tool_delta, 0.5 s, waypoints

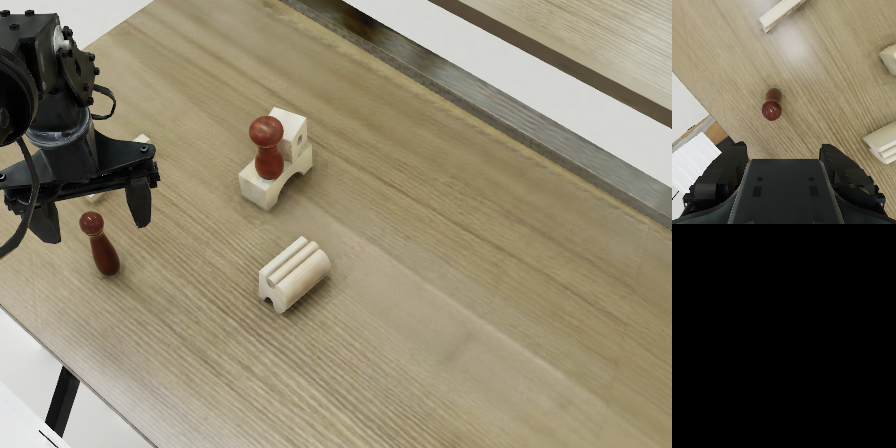R -167 478 341, 1 100 1, 97 -1 24, 51. Camera 585, 0 82 57, 100 0 0

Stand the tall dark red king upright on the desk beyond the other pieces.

R509491508501498497500
